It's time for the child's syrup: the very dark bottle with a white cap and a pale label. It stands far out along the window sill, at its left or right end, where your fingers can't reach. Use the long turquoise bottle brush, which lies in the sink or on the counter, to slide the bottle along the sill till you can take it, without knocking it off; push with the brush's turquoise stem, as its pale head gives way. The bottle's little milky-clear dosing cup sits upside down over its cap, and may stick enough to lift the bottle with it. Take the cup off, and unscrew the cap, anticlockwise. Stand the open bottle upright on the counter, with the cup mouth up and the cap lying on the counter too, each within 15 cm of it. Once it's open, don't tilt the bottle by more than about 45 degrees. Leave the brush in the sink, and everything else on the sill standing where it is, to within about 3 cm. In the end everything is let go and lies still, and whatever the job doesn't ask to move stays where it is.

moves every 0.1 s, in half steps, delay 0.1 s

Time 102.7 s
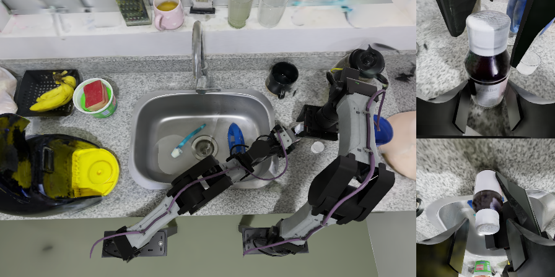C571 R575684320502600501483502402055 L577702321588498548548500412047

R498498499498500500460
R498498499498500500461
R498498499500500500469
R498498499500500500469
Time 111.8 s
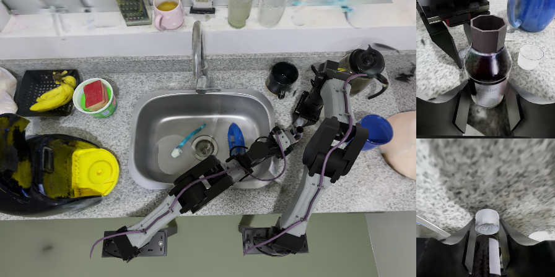C571 R585710337501600504587501450032 L577706320588498548548500412047

R501496504
R500498502
hold
hold
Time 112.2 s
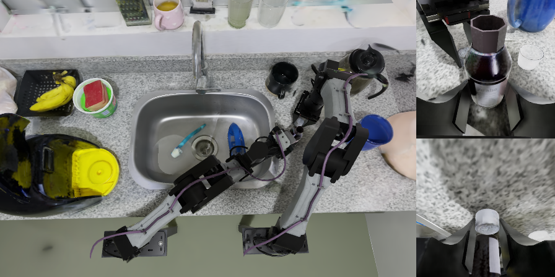C571 R585710337501600504587501450032 L577706320588498548548500412047

hold
R500500500502498500521 L500500500500500500532
R500500500502498500521 L500500500500500500532
R500500500502498500519 L500500500500500500528
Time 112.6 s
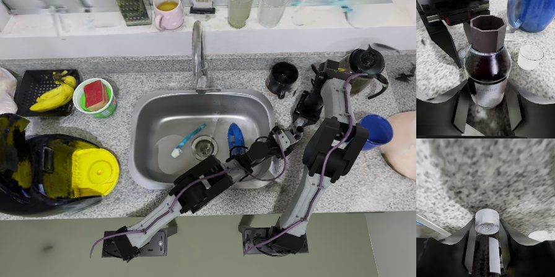C571 R585710337501600504587501450042 L577705321588497548548500412063

L498510499
L497516497497500505500
L497516497497500505500
R501496504 L498516499497500505500
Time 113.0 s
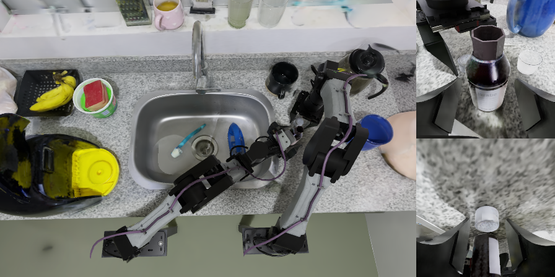C571 R585710336501600503587500450052 L577704321588495548548500412078

R504470507508500498500 L474510484497500505500
R506446507512500499500 L450502471497500505500
R508424508516500498500 L429490461
R508404508520500499500 L430450463
